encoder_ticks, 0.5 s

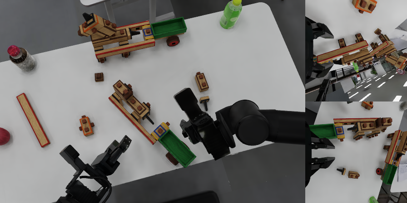R joints -60 -50 83 -120 -121 33 -72, 394 -112 165, 41 5 -91, 30 -95 8, 25. L joints 12 43 -25 -109 92 15 2, 395 110 104, 65 -66 -38, -7 -54 84, 71. Camera 239 46 1045, 27 -7 -96, -25 -97 0
1361,1485,2992,682,675,2422,1232,25,2186,2539,1764,809,3095,2223,2070,71

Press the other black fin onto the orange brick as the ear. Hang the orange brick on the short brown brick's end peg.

1471,1392,3007,611,907,2260,1299,24,2196,2544,1768,752,2941,2176,2246,72
